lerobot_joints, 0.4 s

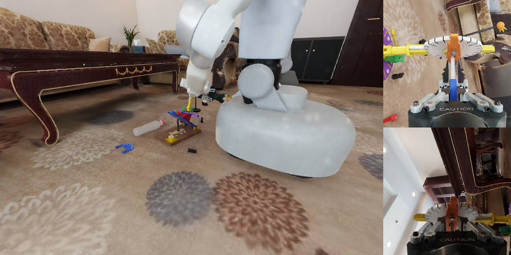R joints -69 69 5 61 91 -27 -68, 385 -91 270, 67 66 33, 15 31 -94, 23. L joints 45 -41 38 -101 -104 10 13, 327 -57 273, 32 -90 -29, -12 -35 93, 13. Camera -126 840 474, 47 -78 -41, -86 -52 0
{"right_j1.pos": -68.7, "right_j2.pos": 68.6, "right_j3.pos": 5.0, "right_j4.pos": 60.5, "right_j5.pos": 91.0, "right_j6.pos": -27.1, "right_j7.pos": -68.3, "right_grip.pos": 22, "left_j1.pos": 44.6, "left_j2.pos": -41.0, "left_j3.pos": 37.5, "left_j4.pos": -100.6, "left_j5.pos": -104.1, "left_j6.pos": 9.9, "left_j7.pos": 12.6, "left_grip.pos": 12}

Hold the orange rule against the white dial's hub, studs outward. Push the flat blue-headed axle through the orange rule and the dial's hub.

{"right_j1.pos": -68.6, "right_j2.pos": 68.6, "right_j3.pos": 4.9, "right_j4.pos": 60.4, "right_j5.pos": 90.8, "right_j6.pos": -27.3, "right_j7.pos": -68.4, "right_grip.pos": 0, "left_j1.pos": 45.6, "left_j2.pos": -40.2, "left_j3.pos": 37.6, "left_j4.pos": -101.4, "left_j5.pos": -103.5, "left_j6.pos": 8.1, "left_j7.pos": 13.1, "left_grip.pos": 0}
